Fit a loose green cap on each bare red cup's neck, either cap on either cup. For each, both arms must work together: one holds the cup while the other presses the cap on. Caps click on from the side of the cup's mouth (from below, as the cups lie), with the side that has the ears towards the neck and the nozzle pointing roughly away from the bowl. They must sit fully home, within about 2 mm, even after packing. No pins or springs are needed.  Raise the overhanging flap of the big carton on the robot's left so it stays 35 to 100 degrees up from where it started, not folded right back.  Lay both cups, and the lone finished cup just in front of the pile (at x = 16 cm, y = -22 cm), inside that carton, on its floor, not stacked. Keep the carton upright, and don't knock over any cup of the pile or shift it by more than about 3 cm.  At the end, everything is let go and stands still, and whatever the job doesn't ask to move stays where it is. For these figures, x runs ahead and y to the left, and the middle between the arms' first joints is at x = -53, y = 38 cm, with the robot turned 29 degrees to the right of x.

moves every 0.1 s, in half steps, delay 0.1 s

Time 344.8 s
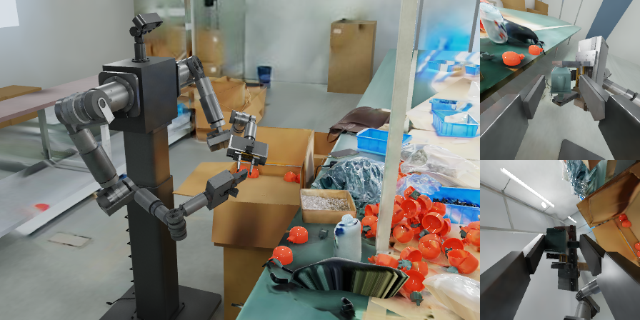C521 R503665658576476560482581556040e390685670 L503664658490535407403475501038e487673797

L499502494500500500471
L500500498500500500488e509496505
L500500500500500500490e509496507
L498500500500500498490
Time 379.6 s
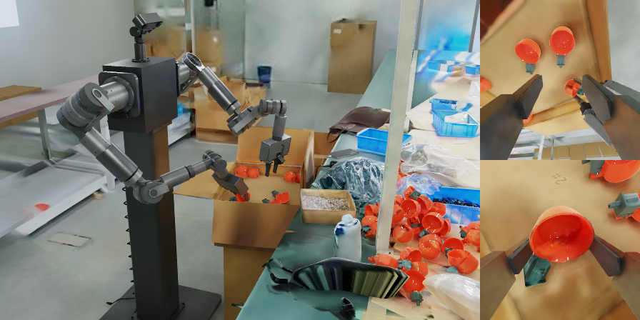C521 R501729747544579543569501428061e410683659 L531696735487599511434500425044e510646795

hold
hold
hold
R500498498500500500520
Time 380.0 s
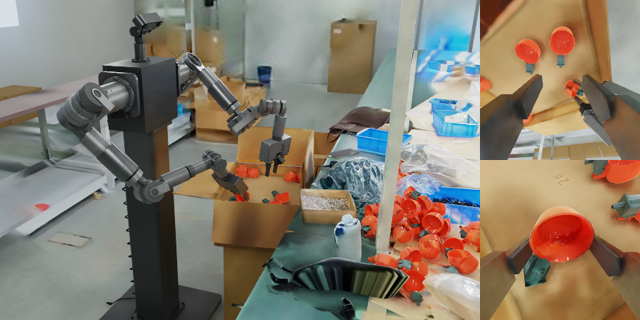C521 R501729747544579543570501428061e410683658 L531696735487599511434500425044e510646795

R500498498500500500520
R493484493500500500514
R488470490
R480436479e515498467
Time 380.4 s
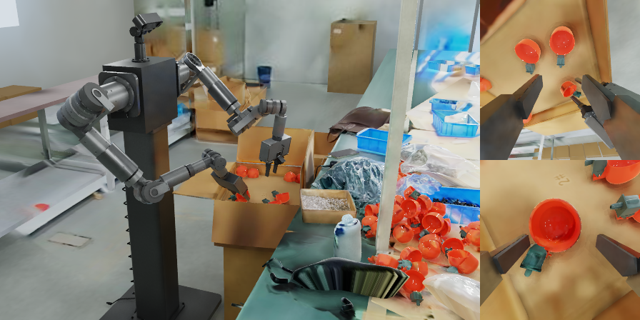C521 R499726746543579543570501428080e411683657 L531696735487599511434500425044e510646795

R473408470e522496460
R476394466
R477394471
R487420482
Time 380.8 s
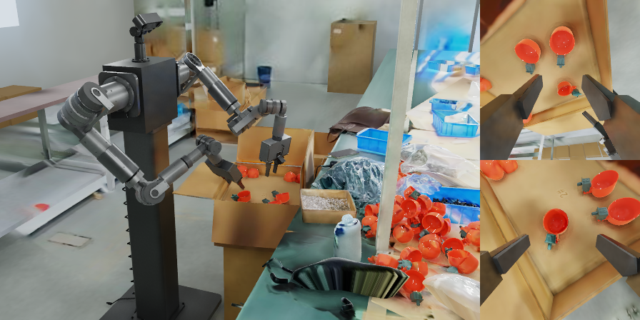C521 R493709740543580543570501428080e414682652 L531696735487599511434500425044e510646795

R494446489
R497476494e518490487
R500492500e512494488
hold
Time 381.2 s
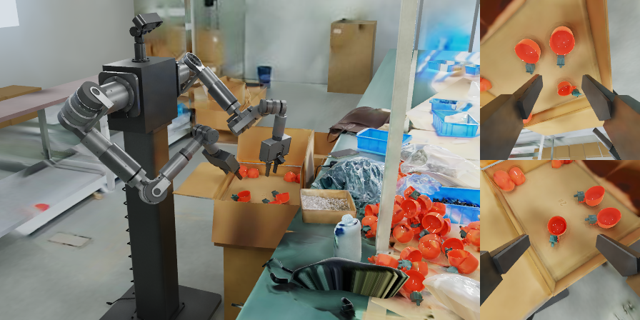C521 R492699738544579543570501428080e417680651 L531696735487599511434500425044e510646795

hold
hold
hold
hold
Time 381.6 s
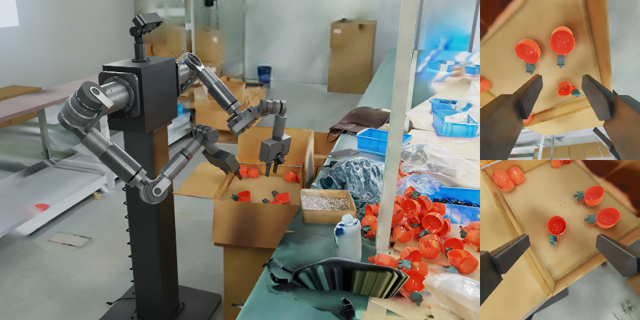C521 R492699738544579543570501428080e417680650 L531696735487599511434500425044e510646795

hold
hold
hold
hold
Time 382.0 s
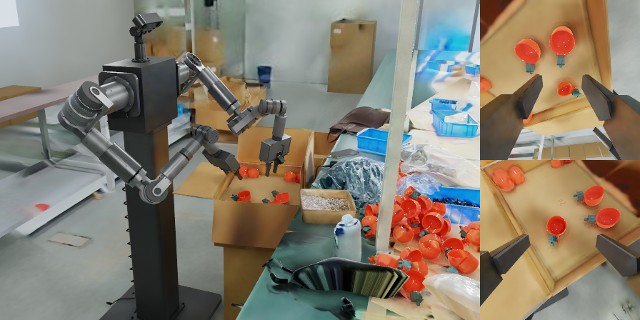C521 R492699738544579543570501428080e417680650 L531696735487599511434500425044e510646795

hold
hold
hold
hold
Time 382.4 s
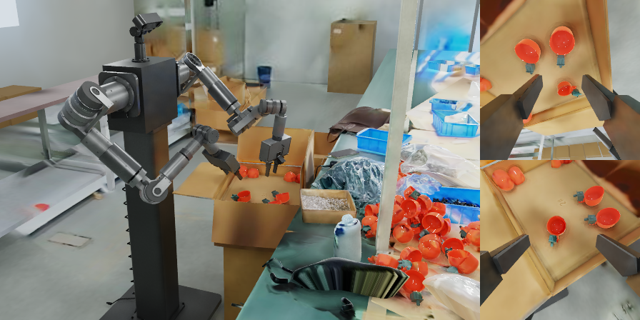C521 R492699738544579543570501428080e417680650 L531696735487599511434500425044e510646795

done
